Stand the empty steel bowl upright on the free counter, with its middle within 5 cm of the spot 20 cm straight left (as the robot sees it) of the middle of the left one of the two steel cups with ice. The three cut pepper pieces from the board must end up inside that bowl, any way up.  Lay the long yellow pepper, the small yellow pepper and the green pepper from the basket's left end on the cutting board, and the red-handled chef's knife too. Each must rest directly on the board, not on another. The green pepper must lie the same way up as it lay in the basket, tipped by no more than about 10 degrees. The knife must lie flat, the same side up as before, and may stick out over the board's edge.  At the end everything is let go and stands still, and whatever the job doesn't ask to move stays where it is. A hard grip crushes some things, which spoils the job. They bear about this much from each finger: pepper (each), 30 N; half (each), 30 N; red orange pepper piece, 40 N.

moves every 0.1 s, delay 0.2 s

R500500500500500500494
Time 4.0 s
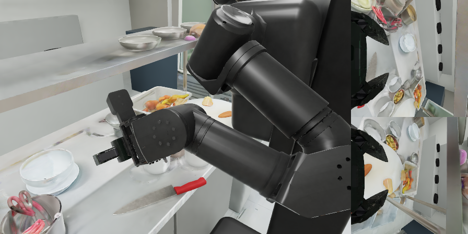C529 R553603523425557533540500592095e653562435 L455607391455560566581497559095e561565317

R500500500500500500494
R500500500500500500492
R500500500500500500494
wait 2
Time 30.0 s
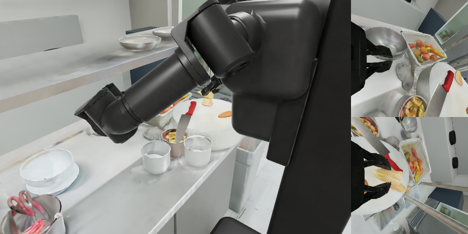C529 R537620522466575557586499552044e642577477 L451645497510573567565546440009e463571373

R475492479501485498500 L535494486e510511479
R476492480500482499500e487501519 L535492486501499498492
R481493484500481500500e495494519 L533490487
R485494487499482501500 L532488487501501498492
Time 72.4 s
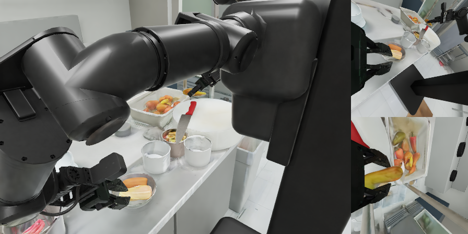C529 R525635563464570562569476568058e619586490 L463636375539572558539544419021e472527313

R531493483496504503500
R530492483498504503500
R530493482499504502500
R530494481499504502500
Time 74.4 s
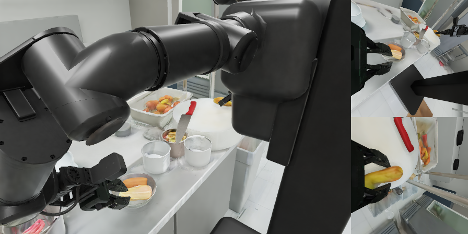C529 R564638537468570564581484557058e651570451 L463636375539572558539544419021e472527313

R499502501501500501500
hold
R498499501
R498498501500501501504
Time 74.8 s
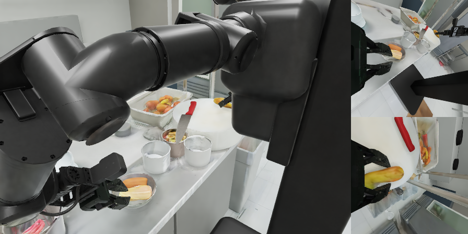C529 R564640537468569564581485557058e652569452 L463636375539572558539544419021e472527313

R498498501
R498498501
R498498501
R498498501
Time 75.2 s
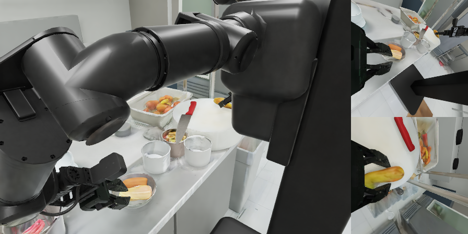C529 R564640537468569565581485556057e651569452 L463636375539572558539544419021e472527313

R498498501
R499498501
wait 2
R499499500501500500521
R500499500501500500521
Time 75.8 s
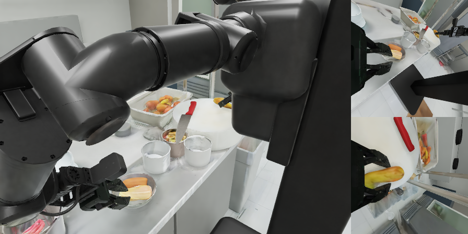C529 R564640537468569564581485556057e651569452 L463636375539572558539544419021e472527313

R500500500500500500518
R500500500500500500508
hold
hold
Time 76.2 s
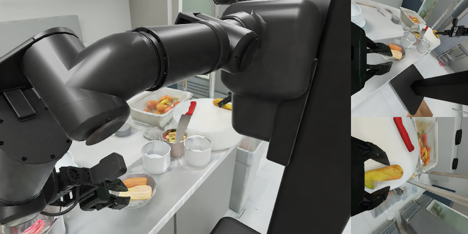C529 R564640537468569565581485556076e651569451 L463636375539572558539544419021e472527313

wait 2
R502492497499499500500
R504484494
R500475498494500499500
R495473501488501499500
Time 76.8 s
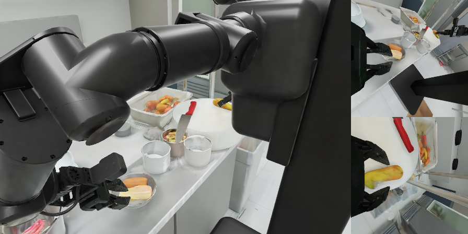C529 R564638536467569564581486557078e651570452 L463636375539572558539544419021e472527313

R481473520488502501500
R474483530487504501500
R468490535488505501500e459525571
R465494535488505502500e472503572
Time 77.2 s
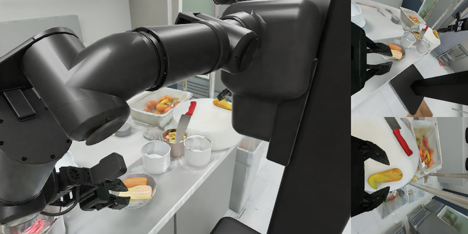C529 R562632534470581551581494558078e646576458 L463636375539572558539544419021e472527313

R469502526489506500500
R468503522491509500500
R465504515492512501500
R464503514494513502500e475500526
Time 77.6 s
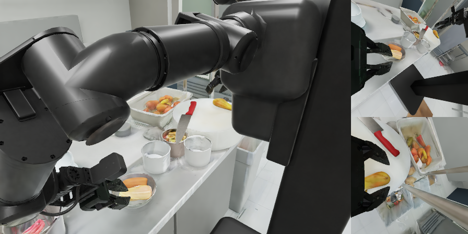C529 R549631545474589537587506549078e631582484 L463636375539572558539544419021e472527313

R462503510496515502500e475502519
R467504509498517500500
R465505504499517501500
R464504501500518502500e463513499
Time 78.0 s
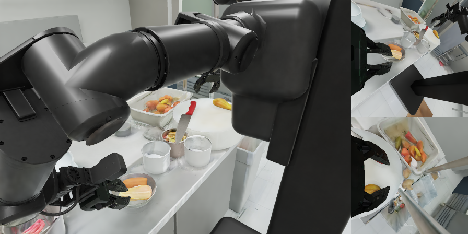C529 R536633551480592535595510528078e620584493 L463636375539572558539544419021e472527313

R464504500500518501500e475500513
R466504501500517500500
R467504505500517500500
R469503509501517500500
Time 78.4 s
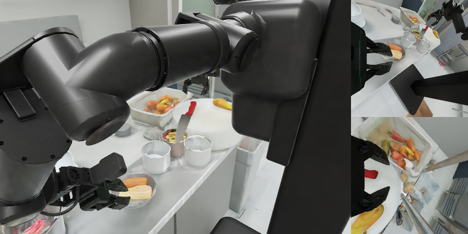C529 R523636552489592538599512500078e607586496 L463636375539572558539544419021e472527313

R467502513501515501500
R466500515500513503500
R464501514498512506500
R464502514496511508500
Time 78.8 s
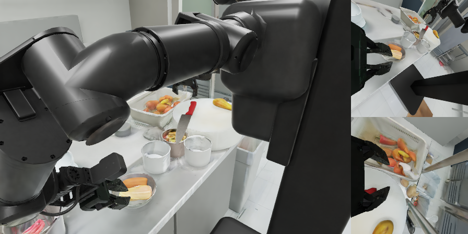C529 R511638555497592539596513476078e597579509 L463636375539572558539544419021e472527313

R467503517495508510500e473495503
R469502520495506511500e480492505
R473502524496503511500
R473502522496501512500
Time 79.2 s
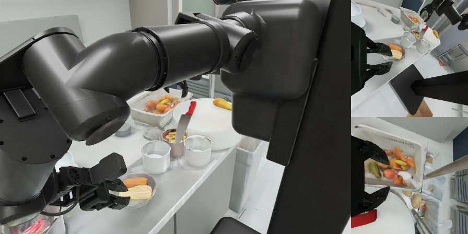C529 R498639560492593535591522464078e585579509 L463636375539572558539544419021e472527313

R485501515497501508500
R488503512497500506500
R486505511497499507500
R488505513498500507500
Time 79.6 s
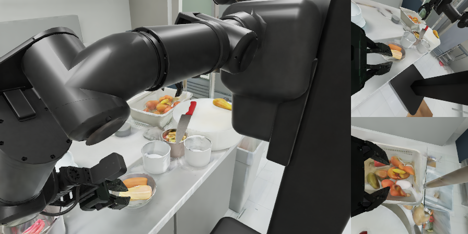C529 R488641568478593530586533460078e580576510 L463636375539572558539544419021e472527313

R490504510498500505500
R493505507498499503500
R494505506498499503500
R497505505
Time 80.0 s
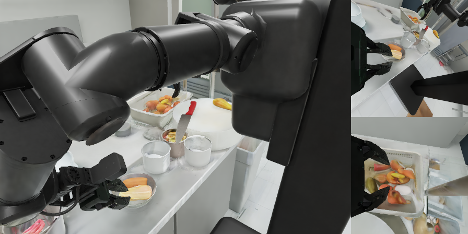C529 R484643572471592528583538460078e578575511 L463636375539572558539544419021e472527313

R498504504499499502500
R496503503
R498504504499500501500
R497503503499499502500
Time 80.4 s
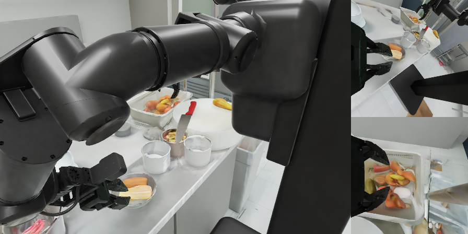C529 R482645574467591525583540461078e576574512 L463636375539572558539544419021e472527313

R497504502
R500502502
hold
hold
